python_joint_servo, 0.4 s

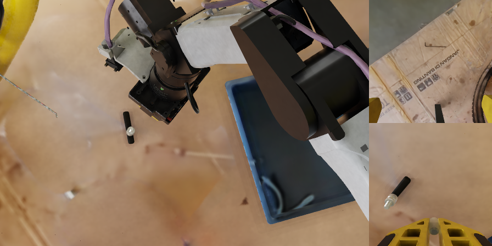R joints 34 173 104 -22 0 -18, 345 -231 53, -3 -2 -100, 79 -62 -1, 7. L joints 13 78 99 -84 6 10, 275 503 658, 45 -1 -89, 1 -100 2, 94. Camera -9 2 1289, 25 -21 -95, -2 -98 21
right.servo_j([0.588, 3.027, 1.810, -0.390, 0.000, -0.318])
right.gripper.move(0.007)
left.servo_j([0.219, 1.357, 1.722, -1.473, 0.108, 0.180])
left.gripper.move(0.094)

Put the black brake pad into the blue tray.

right.servo_j([0.676, 2.943, 1.737, -0.379, 0.005, -0.591])
right.gripper.move(0.000)
